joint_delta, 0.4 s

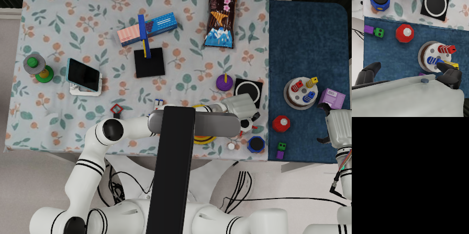R joints 5 -42 7 -104 -88 64 10, 328 -437 185, 23 30 -93, 96 7 26, 88, tips -2 50 130, -2 153 138, -12 91 82, -30 90 78, -49 95 76. L joints -93 -117 -28 -50 77 4 1, 336 -230 53, -45 -24 -86, 48 -88 0, 52, tips 16 62 135, 18 132 142, 22 87 83, 39 88 76, 57 95 71. Camera 70 -19 1449, 20 1 -98, 5 -100 0

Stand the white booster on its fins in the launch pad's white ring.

R500500500500500500500504t500500500i500500500 L506498487499463492555452t500500500m500500500
